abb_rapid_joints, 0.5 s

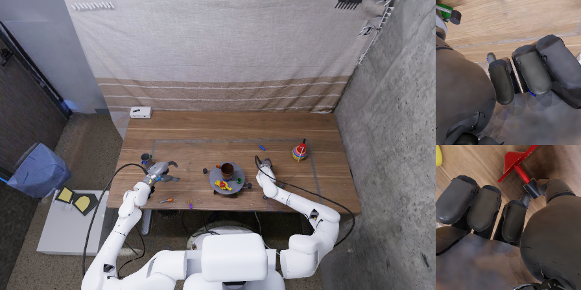R joints -15 -51 -72 -111 -64 -38 57, 556 -228 20, -8 -37 -93, -98 18 2, 14, tips -45 -154 228, -44 -173 229, -22 -142 136, 2 -144 130, 17 -149 127. L joints 89 63 -26 -126 3 9 -19, 477 274 208, 8 -45 -89, 96 27 -5, 63, tips -80 134 216, -80 209 216, -40 150 120, -16 154 117, 1 158 112. Camera -108 40 1402, 54 1 -84, -1 -100 -2
T_ROB_R: MoveAbsJ [-15.3,-51.3,-72.5,-111.1,-64.3,-38.4,57.1], vmax, fine, tool0;
T_ROB_R: g_MoveTo 13.7;
T_ROB_R: Set_thumb [-44.7,-153.8,227.7];
T_ROB_R: Set_index [-44.3,-172.7,228.8];
T_ROB_R: Set_middle [-21.8,-142.1,136.1];
T_ROB_R: Set_ring [1.8,-144.0,130.1];
T_ROB_R: Set_little [17.3,-148.7,126.7];
T_ROB_L: MoveAbsJ [89.2,62.5,-25.7,-126.2,2.9,9.1,-18.8], vmax, fine, tool0;
T_ROB_L: g_MoveTo 63.1;
T_ROB_L: Set_thumb [-79.8,133.7,215.8];
T_ROB_L: Set_index [-80.5,209.4,216.5];
T_ROB_L: Set_middle [-39.8,149.5,119.6];
T_ROB_L: Set_ring [-15.6,153.7,116.7];
T_ROB_L: Set_little [1.0,157.9,111.8];

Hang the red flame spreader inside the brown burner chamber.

T_ROB_R: MoveAbsJ [-13.5,-52.8,-71.5,-114.6,-64.5,-38.1,60.3], vmax, fine, tool0;
T_ROB_R: g_MoveTo 0.0;
T_ROB_R: Set_ring [1.8,-143.9,130.3];
T_ROB_L: g_MoveTo 62.2;
T_ROB_L: Set_thumb [-79.9,133.6,215.8];
T_ROB_L: Set_index [-80.5,209.5,216.5];
T_ROB_L: Set_little [1.1,157.8,111.9];
